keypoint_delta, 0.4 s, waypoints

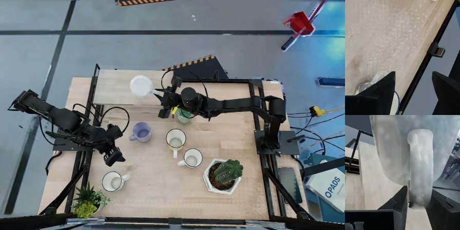R -69 789 454, -86 17 49, 36 -49 80, 15. L -204 814 169, 57 75 -33, 48 -63 -61, 38. Camera 1037, 0 92 40, 100 0 0

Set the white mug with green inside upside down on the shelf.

R436495564531543524527572501 L471512438434573542398531551
